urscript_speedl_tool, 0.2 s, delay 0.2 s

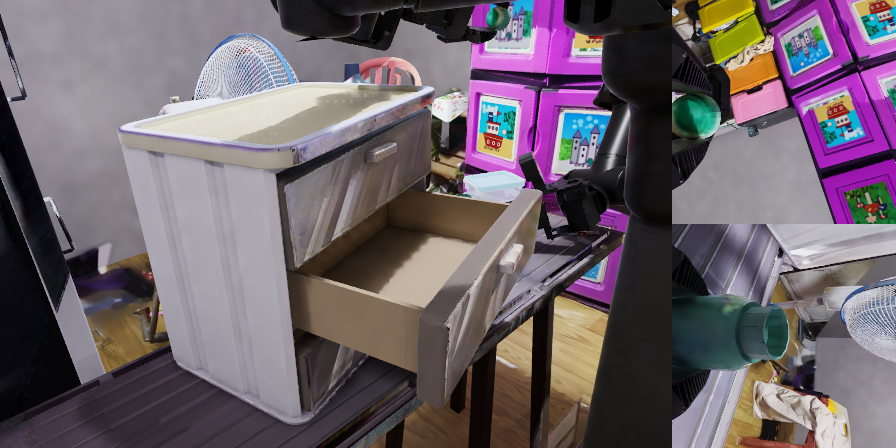R 240 434 903, -88 34 32, 34 0 94, 53. L 290 16 920, 81 16 57, 32 -93 -20, 38. Camera 457, -3 40 91, 100 7 0

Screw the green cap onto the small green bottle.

speedl(in_tool([0.042, -0.002, -0.015, 0.00, 0.00, 0.00]), a=5) # right
rq_move(149) # right
speedl(in_tool([-0.005, -0.060, -0.005, 0.30, 0.00, 0.05]), a=5) # left
rq_move(182) # left
